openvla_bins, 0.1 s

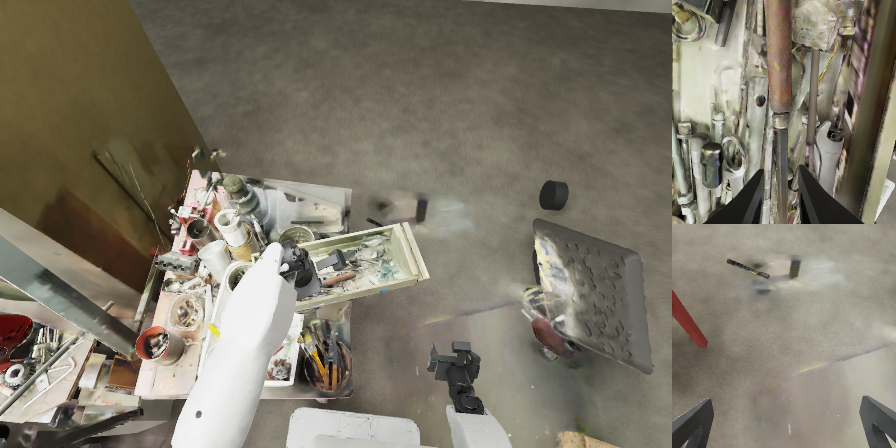R 336 371 985, 10 -39 91, 99 6 -8, 89. L -63 147 816, 18 38 91, 33 84 -42, 20. Base. Head 6 59. Camera 1059, -1 -51 -86

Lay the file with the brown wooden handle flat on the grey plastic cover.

128 128 128 128 128 128 253 127 129 131 128 127 128 56 128 128 128 128 128
